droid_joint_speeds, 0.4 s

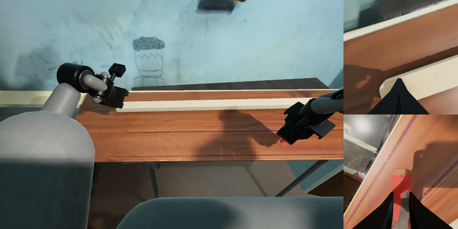R joints -91 76 -104 -106 -11 -10 -50, 377 -300 68, 9 1 -100, 83 55 8, 19. L joints -8 43 4 -127 52 79 7, 544 253 65, 57 -14 -81, -30 -95 -5, 0. Torso joints 577. Base. Camera 63 62 486, 70 0 -71, 0 -100 -1

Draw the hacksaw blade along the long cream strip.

[0.22, 0.12, 0.28, 0.44, -0.36, -0.74, 0.15, 1.00, 0.00, 0.00, 0.00, 0.00, 0.00, 0.00, 0.00, 1.00, 0.000, 0.000, 0.000, 0.000]
